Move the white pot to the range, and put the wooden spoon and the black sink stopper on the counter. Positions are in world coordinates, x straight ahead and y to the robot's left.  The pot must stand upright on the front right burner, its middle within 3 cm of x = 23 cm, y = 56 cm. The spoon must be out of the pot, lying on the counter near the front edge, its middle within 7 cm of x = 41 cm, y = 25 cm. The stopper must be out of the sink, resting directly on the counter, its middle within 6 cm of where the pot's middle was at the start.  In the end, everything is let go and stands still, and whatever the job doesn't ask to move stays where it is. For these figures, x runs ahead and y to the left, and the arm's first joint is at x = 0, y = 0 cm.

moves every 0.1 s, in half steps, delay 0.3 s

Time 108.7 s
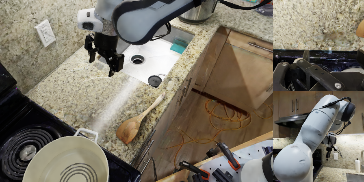C554 R469637375476597495576515437082e586526338

R576640650501548471500e446590545
R590644642505546470500e445594541
R605640634507544465500e443594533
R630638642514544459500e439594526
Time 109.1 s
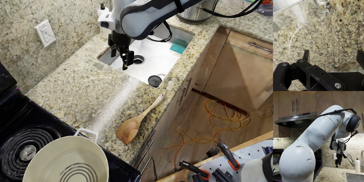C554 R483660403487599495556503417082e581540349

R632626635516540459500e441594521
R615602617517534463500e446586516
R584574592517526469500e453570508
R546542565515516478500e459550502
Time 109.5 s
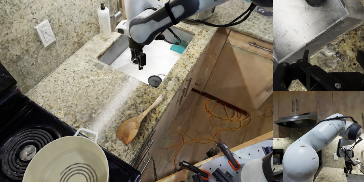C554 R503681423504600498536496407082e576553355

R514518538511510487500e466528496
R495502520508506492500
R488494511507504494500
R487492507507502496500
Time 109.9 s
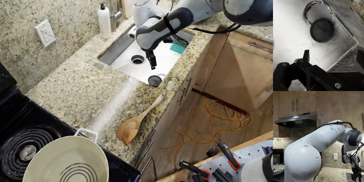C554 R519693435518598501524497403082e573563358

R489494505505502497500
R491496504505502497500
R493496504505502497500
R493496504505502497500
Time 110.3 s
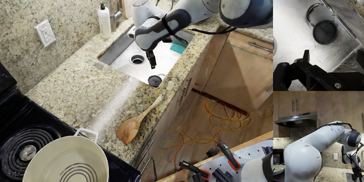C554 R519694437519598502524498403082e571564358

R492498502505502497500
R490496503505502497500
R490496503505502497500
R490496503505502497500
R492496502505502497500
R493496504505502497500
R492496502
R493496504
R495496503
R497496503
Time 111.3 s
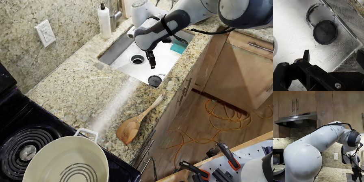C554 R519694437520598503523498403082e571564358

R497498503
R494498502
R494496502
R494496502
R494496502
R494496502
R494496502
R494498502
R496498501
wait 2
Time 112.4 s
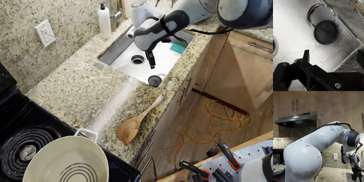C554 R518694437521598504523499403082e570564357

hold
hold
hold
hold
hold
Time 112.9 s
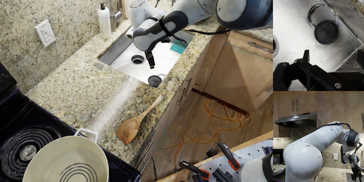C554 R518694437521598505523500403082e569564357

R498520499
R497542497
R497568495501498502500
R493590496501496502500
R491604498
R490606503501494502500
R489606507502494501500
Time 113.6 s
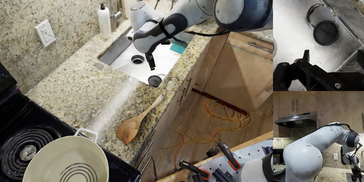C554 R519697436522598504523499403082e569567358

R490604509502492501500
R490602511503492503500
R490602511503492503500
R493592512502492501500
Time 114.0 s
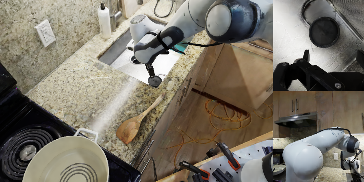C554 R518711434522598503524498403082e567576358

R493584514502494501500
R494574516502494501500
R494566518502494501500
R496550516502494501500
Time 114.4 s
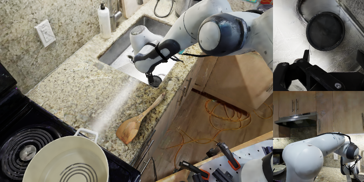C554 R518722433521598504525498403082e565585359

R502542516502494501500
R508536514
R510530514
R512526513
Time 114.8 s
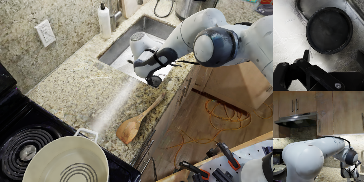C554 R518731434521598504525499403082e564595357

R513522511
R513518509
R515516511
R517516510
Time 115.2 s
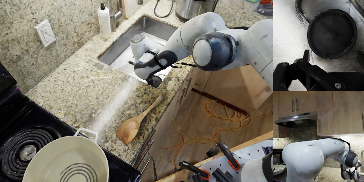C554 R519734435522597505526499403082e564598357

R515516509
R512516505
R507514502
R504514501
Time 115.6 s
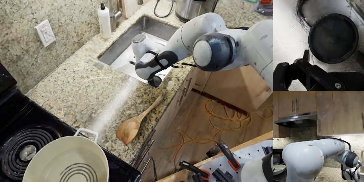C554 R521734436522597505526500403082e565598357

R502514501
R502514501
R502514501
R502514501
R502514501
R502514501
R502510501
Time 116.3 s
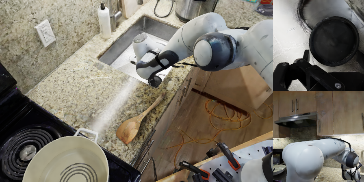C554 R522734437522597505526500403082e565598357

R500506500
R496500501
R494500500
R494500500
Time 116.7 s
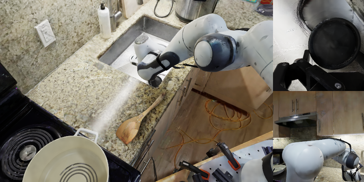C554 R523736437521598506528500404082e566599357

R494500500
R494500500
R494500500
R496500499
R496500501
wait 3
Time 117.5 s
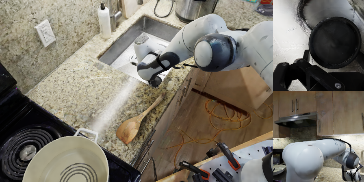C554 R522736437521598506528500404082e566599357

hold
R501500498498502501460
R501500498498502501460
R501500498498500501460
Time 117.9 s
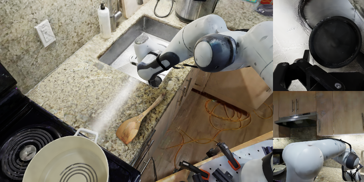C554 R522736437521598506528500404082e566600357

R503500497500500500460
R501500498499500498460
R501500496
R501500496
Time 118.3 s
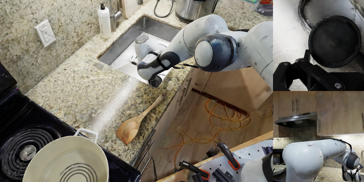C554 R522736437520598506528500404079e566600358

R501500496
R501500496
R501500496
R501500496
R501500496
R501500496
R501500496
R501500496
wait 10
R497476503
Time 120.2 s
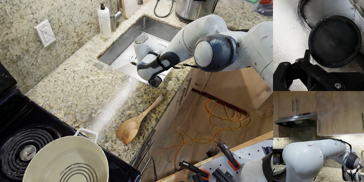C554 R522736437521598506528500404079e566600358

R491452506
R486414510
R483378515
R488344511
R493324504
R498316494
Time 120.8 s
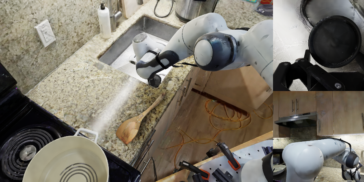C554 R520732438521598506528500404079e565597358

R505314486495502503490
R502326477495502503490
R498338468495502503490
R483370451495500503490
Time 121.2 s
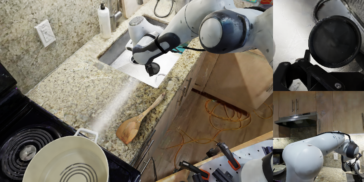C554 R517710442522597508528502404079e566581358

R469398438495500503490
R454434427495500505490
R447458423495500505490
R441476422
